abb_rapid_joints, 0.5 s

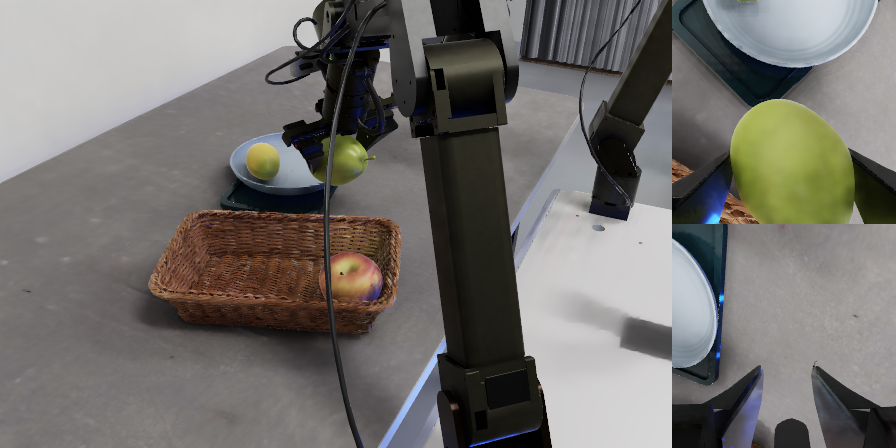R joints 11 73 61 -56 -3 79, 277 -236 144, 30 13 -94, -87 -37 -33, 32. L joints -46 116 100 -49 -2 -16, 343 -44 119, 28 -27 -92, -51 -86 10, 69. Camera -61 705 545, 40 -75 -53, -88 -48 1
T_ROB_R: MoveAbsJ [11.5,73.4,61.0,-56.3,-3.4,78.7], vmax, fine, tool0;
T_ROB_R: g_MoveTo 31.7;
T_ROB_L: MoveAbsJ [-45.6,116.3,99.8,-48.7,-2.4,-15.6], vmax, fine, tool0;
T_ROB_L: g_MoveTo 68.8;

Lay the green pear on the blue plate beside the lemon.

T_ROB_R: g_MoveTo 31.9;
T_ROB_L: MoveAbsJ [-47.4,136.8,117.6,-24.6,-5.1,-3.3], vmax, fine, tool0;
T_ROB_L: g_MoveTo 27.8;
